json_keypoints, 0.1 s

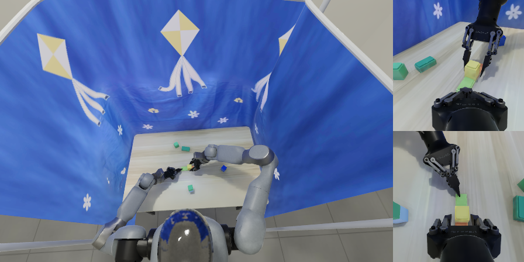R 453 -4 28, -1 50 -87, 100 3 0, 45. L 446 57 21, 42 -71 -56, -87 -50 -1, 0. Camera 23 -25 1328, 49 -3 -87, -5 -100 0
{"right": {"points": [454.7, -63.8, 132.4, 420.9, -4.8, 28.3, 485.8, -3.2, 28.4]}, "left": {"points": [396.0, 142.7, 88.1, 437.6, 51.9, 20.8, 454.9, 61.9, 21.0]}}

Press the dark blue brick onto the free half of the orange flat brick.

{"right": {"points": [455.3, -63.7, 134.8, 421.1, -4.7, 30.7, 487.2, -3.1, 30.9]}, "left": {"points": [393.5, 143.5, 82.7, 434.2, 53.3, 14.1, 451.6, 63.3, 14.1]}}
